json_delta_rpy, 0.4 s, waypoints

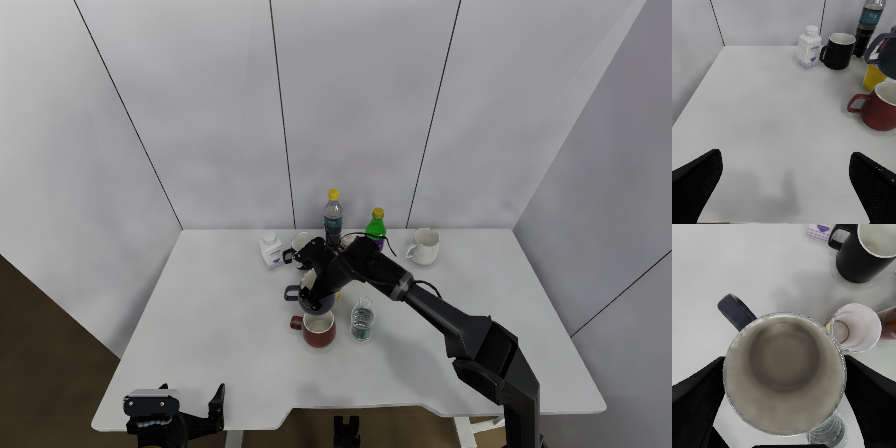R 333 76 195, 28 36 -89, 77 -64 -1, 88. L 112 308 196, 86 -2 -52, -3 -100 0, 100. Camera -96 57 845, 70 -3 -71, -3 -100 1

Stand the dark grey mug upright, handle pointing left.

{"right": {"position": {"x": -63.1, "y": 77.5, "z": -17.5}, "rotation": {"roll": 1.4, "pitch": -0.2, "yaw": 0.5}, "grip": 0.47}, "left": {"position": {"x": 0.0, "y": 0.0, "z": 0.1}}}
